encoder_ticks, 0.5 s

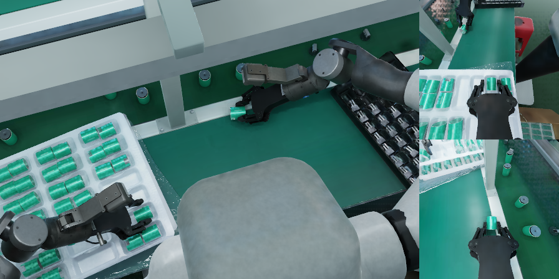R joints 70 58 -104 -91 49 6 35, 400 -134 -20, 13 70 -70, 98 -19 -1, 30. L joints 53 77 -15 -127 -31 7 -42, 219 152 31, 10 -75 -66, -99 -15 2, 39. Camera -13 71 1050, 32 -10 -94, -29 -96 0
2847,2706,869,1011,2602,2118,2448,30,2647,2920,1880,603,1693,2125,1573,39

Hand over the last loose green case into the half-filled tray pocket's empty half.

2896,2740,879,910,2561,2147,2447,17,2679,2868,1781,589,1660,2174,1500,40
